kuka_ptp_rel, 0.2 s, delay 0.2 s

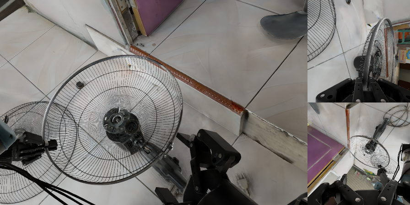R joints 155 -122 147 -175 -110 -27, 126 77 491, 64 60 -48, -75 38 -54, 88. L joints 141 -75 138 -131 -139 -155, 258 510 203, 44 -66 -60, 37 -48 80, 12. Camera -1 4 873, 51 25 -82, 13 -97 -21

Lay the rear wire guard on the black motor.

L: PTP_REL {A1 -0.01, A2 -0.14, A3 0.00, A4 0.13, A5 -0.01, A6 -0.02}
L: GRIP(0.3)
